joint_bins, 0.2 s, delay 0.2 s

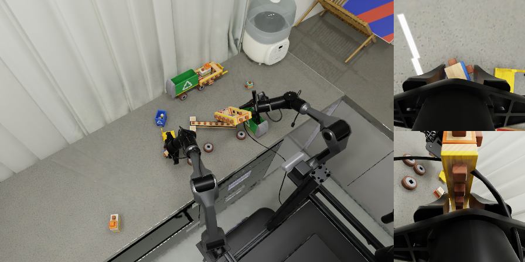R joints -5 85 -60 82 59 23, 367 -139 227, 55 79 -26, 60 -16 79, 31. L joints -20 118 -98 29 64 77, 469 236 68, 30 32 -90, 92 -33 19, 47. Camera -135 486 1302, 43 -30 -85, -58 -81 0

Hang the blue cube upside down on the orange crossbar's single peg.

128 128 128 128 128 128 0 131 125 128 119 129 109 5
